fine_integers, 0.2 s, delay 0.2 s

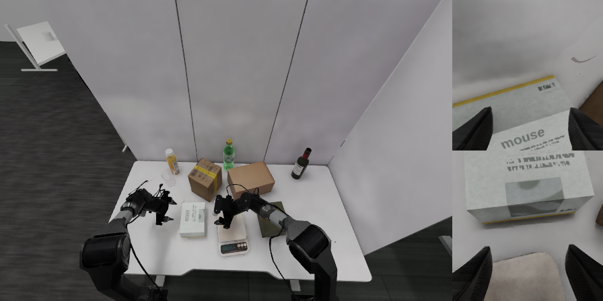R 318 63 100, 2 59 -81, 100 -4 0, 60. L 331 278 93, 21 -36 -91, 97 -6 25, 61. Camera -42 19 956, 66 2 -75, 4 -100 1
31799,6308,9951,-18984,-18285,-6231,6036,33133,27801,9321,20240,18170,-1151,6097

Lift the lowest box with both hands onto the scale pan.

32350,8267,9424,-18126,-18811,-6024,6022,31783,26886,9535,19222,18839,-1943,5982
